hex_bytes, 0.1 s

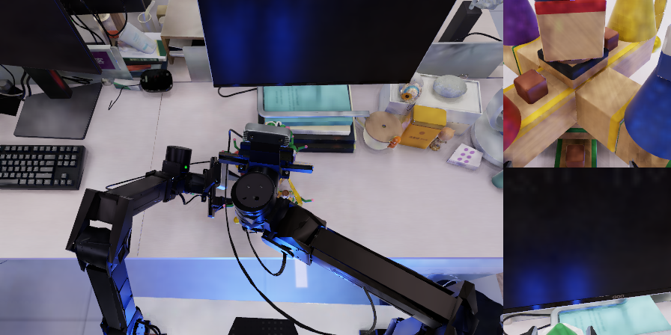R 22 567 348, 16 5 99, 99 0 -16, 24. L -54 881 350, 94 34 0, 0 -1 -100, 58. Camera 945, -2 90 43, 100 3 0

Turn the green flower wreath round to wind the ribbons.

8007FD7FE94E7FA7F3E8180080080080080080053F
